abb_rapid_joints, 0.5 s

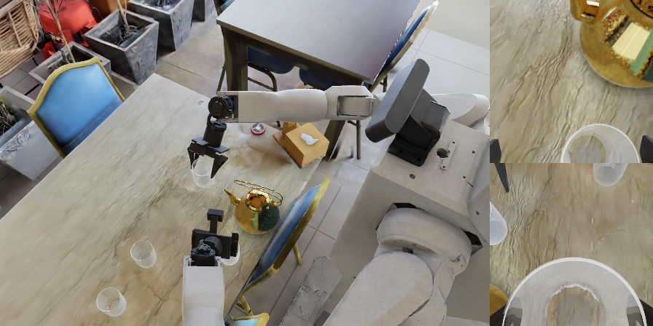R joints -43 -30 49 91 -3 -35 71, 587 21 232, -5 66 -75, 100 7 0, 67. L joints 52 70 -86 -117 52 25 17, 446 150 147, 23 -63 -74, -92 -39 4, 88. Camera 131 499 1236, 30 -47 -83, -85 -53 -1
T_ROB_R: MoveAbsJ [-43.1,-30.3,49.4,91.0,-3.5,-34.6,71.0], vmax, fine, tool0;
T_ROB_R: g_MoveTo 67.0;
T_ROB_L: MoveAbsJ [52.4,70.2,-86.2,-117.2,52.0,25.5,16.8], vmax, fine, tool0;
T_ROB_L: g_MoveTo 88.2;

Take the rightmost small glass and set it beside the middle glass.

T_ROB_R: g_MoveTo 40.2;
T_ROB_L: MoveAbsJ [52.9,66.0,-80.2,-106.2,51.1,11.1,32.8], vmax, fine, tool0;
T_ROB_L: g_MoveTo 89.4;
